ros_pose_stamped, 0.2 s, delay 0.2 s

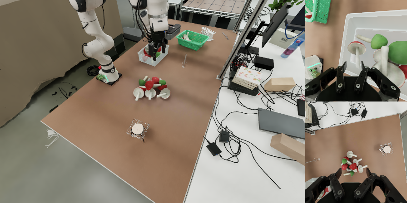R 566 -574 456, 5 2 -100, -15 -99 -3, 88. L 146 98 124, 8 34 -94, 14 -94 -32, 56. Camera 851 -1144 874, -31 51 -80, 87 48 -2
right_pose: {position: {x: 0.5664, y: -0.5742, z: 0.4564}, orientation: {x: -0.997, y: 0.075, z: -0.025, w: 0.011}}
right_gripper: {position: 0.0878}
left_pose: {position: {x: 0.1456, y: 0.0977, z: 0.1237}, orientation: {x: -0.983, y: -0.061, z: -0.050, w: 0.168}}
left_gripper: {position: 0.0558}

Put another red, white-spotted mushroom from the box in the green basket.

left_pose: {position: {x: 0.1539, y: 0.1061, z: 0.0637}, orientation: {x: -0.981, y: -0.082, z: -0.065, w: 0.162}}
left_gripper: {position: 0.0563}
